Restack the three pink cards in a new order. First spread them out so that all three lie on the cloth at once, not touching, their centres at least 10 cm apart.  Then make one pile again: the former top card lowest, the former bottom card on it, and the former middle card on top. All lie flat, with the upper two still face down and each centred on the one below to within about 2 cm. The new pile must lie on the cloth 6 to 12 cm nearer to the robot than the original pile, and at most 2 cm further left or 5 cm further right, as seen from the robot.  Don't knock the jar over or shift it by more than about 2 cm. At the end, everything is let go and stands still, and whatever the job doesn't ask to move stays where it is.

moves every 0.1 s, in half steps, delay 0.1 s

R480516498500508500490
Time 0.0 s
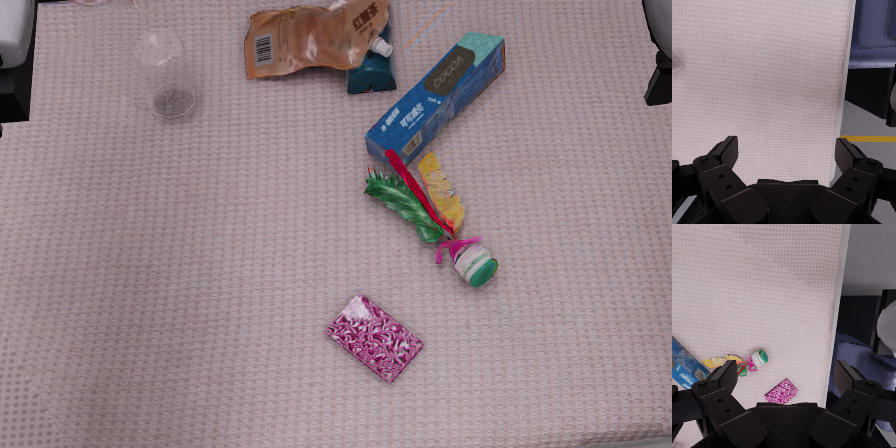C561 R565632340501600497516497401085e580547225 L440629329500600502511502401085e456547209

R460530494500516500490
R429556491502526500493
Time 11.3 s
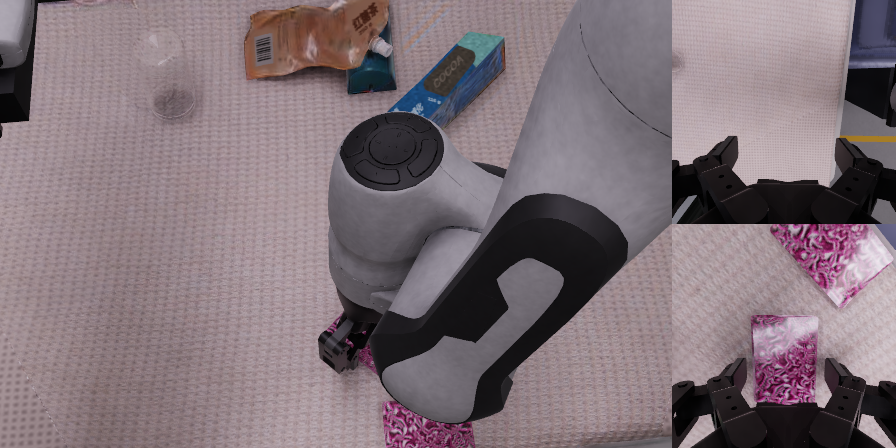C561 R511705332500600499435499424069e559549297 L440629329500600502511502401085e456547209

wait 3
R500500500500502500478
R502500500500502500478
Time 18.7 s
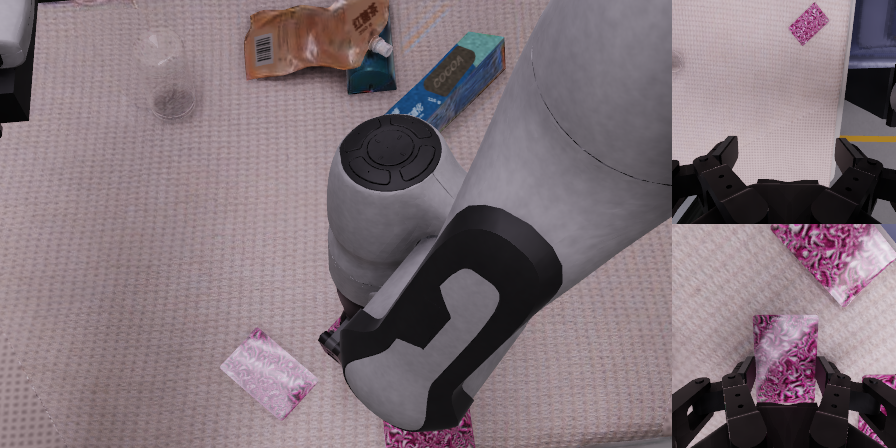C561 R511705332500600499438500422052e554548292 L440629329500600502511502401085e456547209

R524458460498456500490
R534458435498442500490
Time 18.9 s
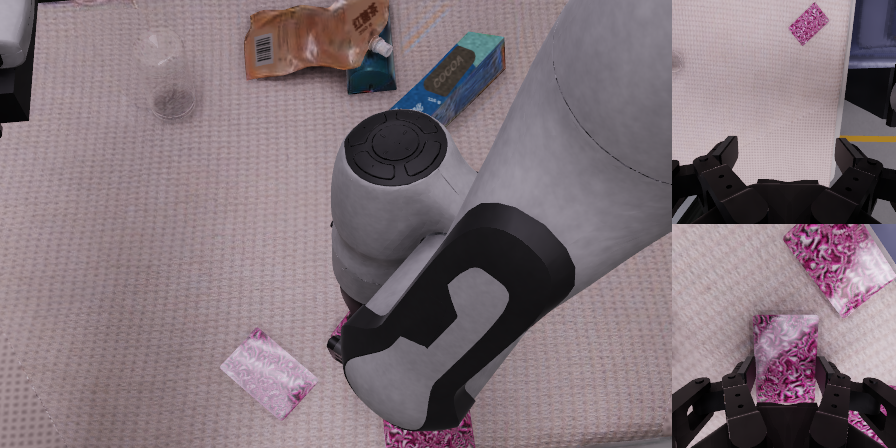C561 R513701330501600499451499413052e557545288 L440629329500600502511502401085e456547209

R547480412496434500490
R549494410496430500490
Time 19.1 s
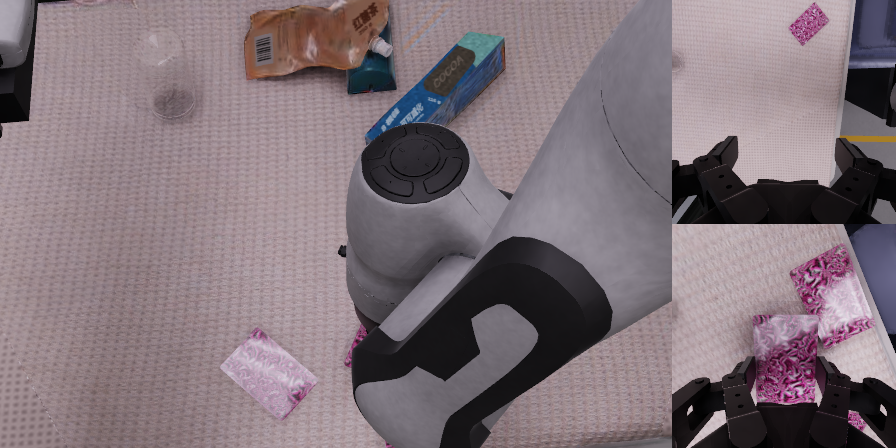C561 R518698321502600497474498403052e560542280 L440629329500600502511502401085e456547209

R537510433498446500490
R524516454500462500490
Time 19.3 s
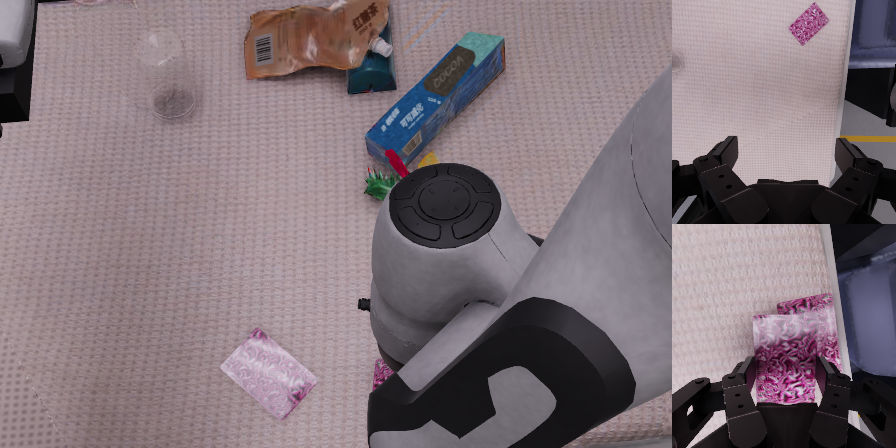C561 R522699312503600497496497400052e560541276 L440629329500600502511502401085e456547209

R510520479500478500490
R507520487500490500490
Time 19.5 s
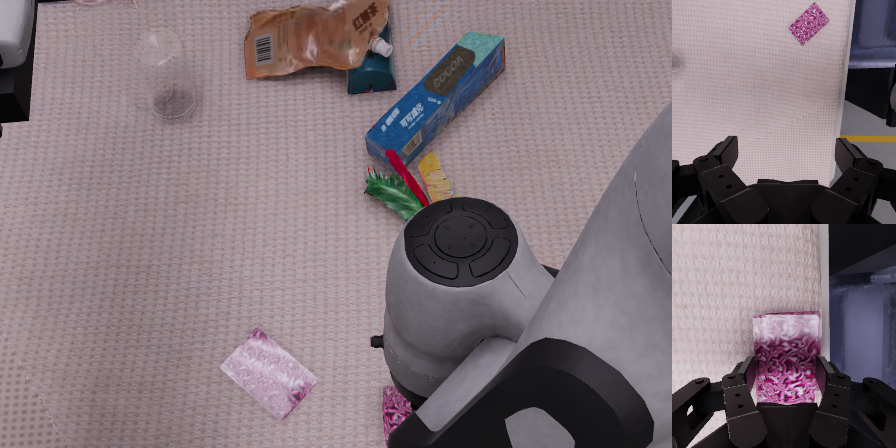C561 R523701310503600497504497400052e560541276 L440629329500600502511502401085e456547209

R502516496
R502512498
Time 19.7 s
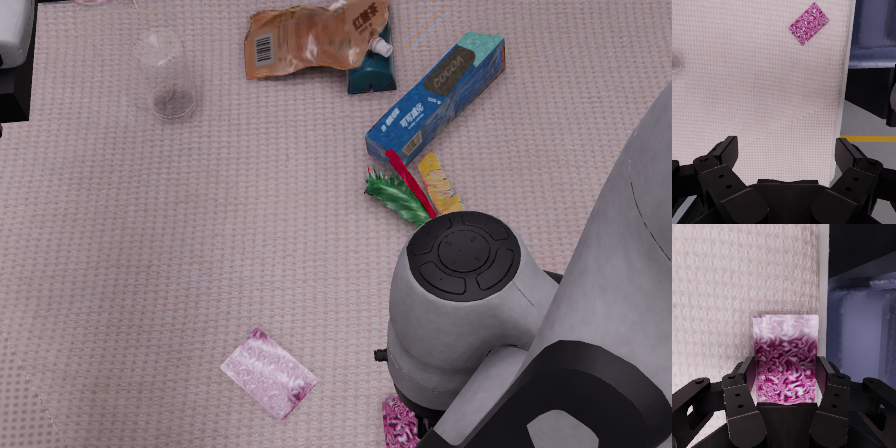C561 R524703309503600497507497400052e560542279 L440629329500600502511502401085e456547209

R498506500
hold
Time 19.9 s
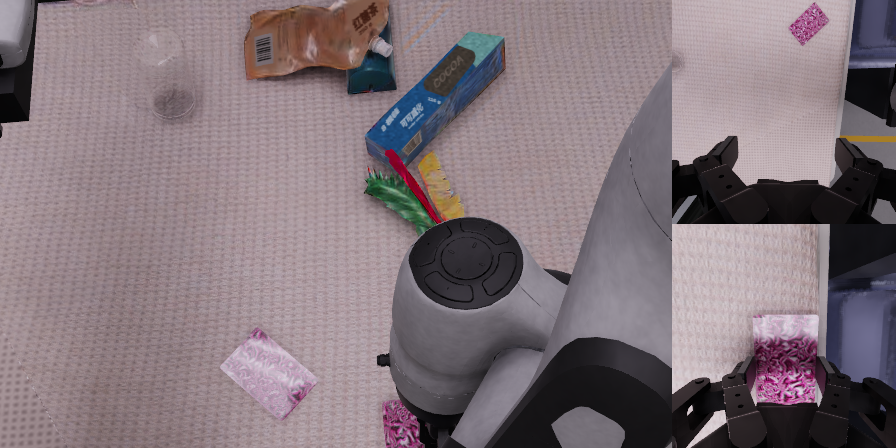C561 R524704309503600497507497400052e559542281 L440629329500600502511502401085e456547209

hold
hold
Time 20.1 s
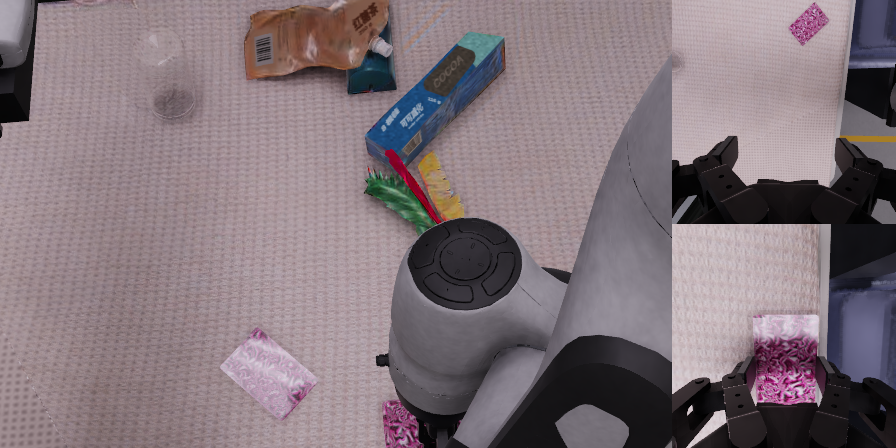C561 R524704309503600497507497400052e559543282 L440629329500600502511502401085e456547209

hold
R500498500500500500517
R500498502500498500517
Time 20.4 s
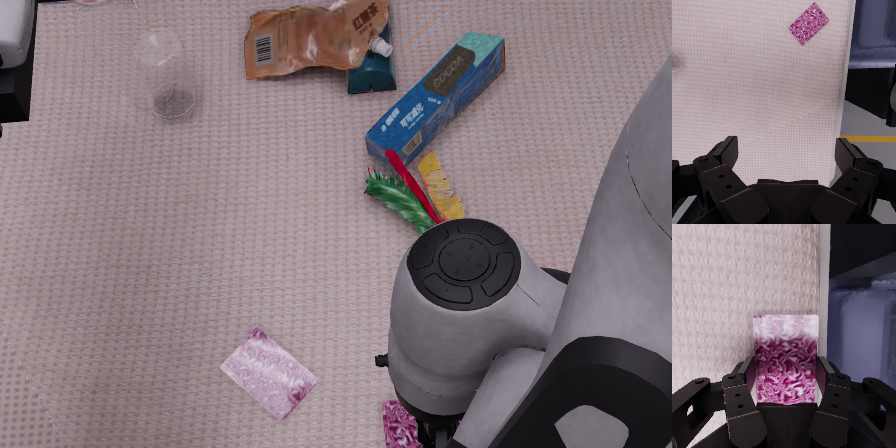C561 R524704309503600497506497400052e559543282 L440629329500600502511502401085e456547209

R489484505500508500517
R477472508500520500510
